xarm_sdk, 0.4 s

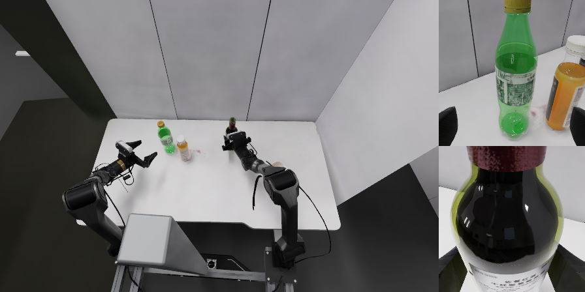R 521 -92 102, 85 35 -38, 38 -92 -1, 61. L 401 296 167, 77 -56 -29, -58 -81 2, 98. Camera -103 -50 1068, 50 1 -86, 3 -100 0
right.set_servo_cartesian([520.9, -92.0, 102.4, -179.1, -67.5, 21.5])
right.set_gripper_position(521)
left.set_servo_cartesian([401.0, 295.9, 166.6, 176.8, -73.0, -32.8])
left.set_gripper_position(837)

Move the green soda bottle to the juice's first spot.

right.set_servo_cartesian([519.7, -84.2, 102.2, -179.8, -68.4, 23.2])
right.set_gripper_position(167)
left.set_servo_cartesian([398.8, 298.6, 165.7, 177.4, -72.3, -33.1])
left.set_gripper_position(846)
